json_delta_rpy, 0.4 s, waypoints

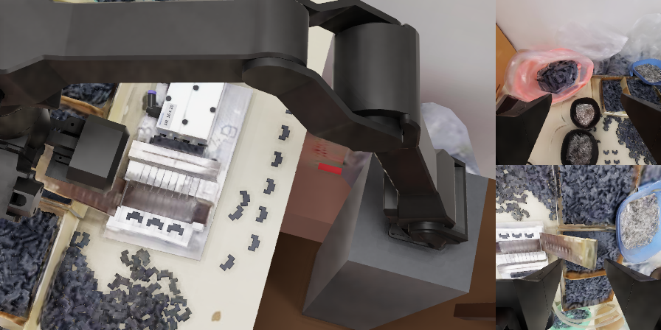R 408 -147 145, 21 0 -98, 98 -1 21, 52. L 358 213 279, 77 -2 -64, -1 -100 2, 86. Camera 143 -2 756, 8 -29 -95, -96 -26 -1

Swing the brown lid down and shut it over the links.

{"right": {"position": {"x": 5.5, "y": -1.4, "z": -26.8}, "rotation": {"roll": -0.1, "pitch": -0.1, "yaw": 0.0}, "grip": 0.61}, "left": {"position": {"x": 0.0, "y": 0.0, "z": 0.1}, "rotation": {"roll": 0.0, "pitch": -0.1, "yaw": 0.0}}}
